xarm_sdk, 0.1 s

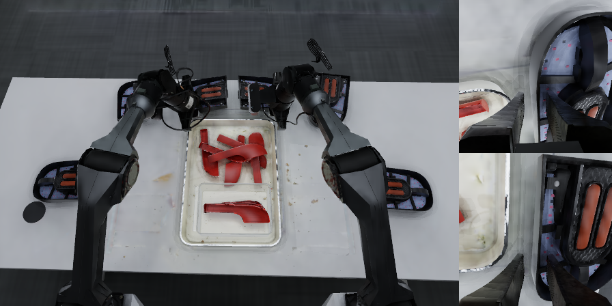R 536 -117 42, 27 15 -95, 96 6 28, 24. L 536 104 35, 23 -35 -91, 97 1 24, 24. Camera 1 -2 856, 43 1 -90, 0 -100 -2
right.set_servo_cartesian([535.9, -117.2, 42.2, 163.8, -7.5, 95.6])
right.set_gripper_position(208)
left.set_servo_cartesian([535.8, 104.1, 35.5, 164.9, 19.9, 85.3])
left.set_gripper_position(203)

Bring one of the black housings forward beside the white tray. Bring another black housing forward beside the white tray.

right.set_servo_cartesian([539.6, -116.2, 43.3, 162.8, -7.7, 95.6])
right.set_gripper_position(209)
left.set_servo_cartesian([539.5, 104.2, 36.6, 163.7, 19.5, 85.3])
left.set_gripper_position(211)
